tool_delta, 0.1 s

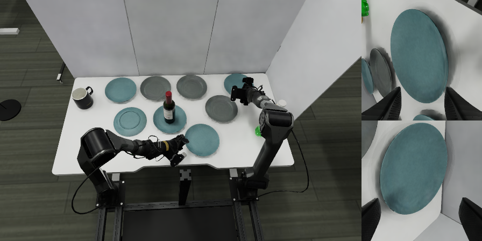R 361 924 713, 3 70 72, 3 -72 70, 82. L 31 942 393, 65 66 39, -57 75 -33, 43. Camera 1032, 2 87 49, 100 -2 0

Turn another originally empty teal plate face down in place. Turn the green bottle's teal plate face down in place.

R501490502504500500499 L501507500497500500499
